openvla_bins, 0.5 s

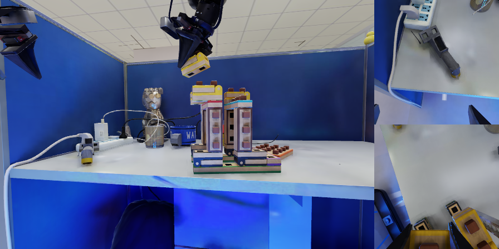R -4 -149 432, -42 87 25, 47 -2 88, 31. L -340 -102 344, 7 62 79, 100 -1 -8, 77. Camera 124, -1 -100 -4

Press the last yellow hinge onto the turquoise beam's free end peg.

166 111 111 129 84 145 51 128 128 128 128 128 128 226
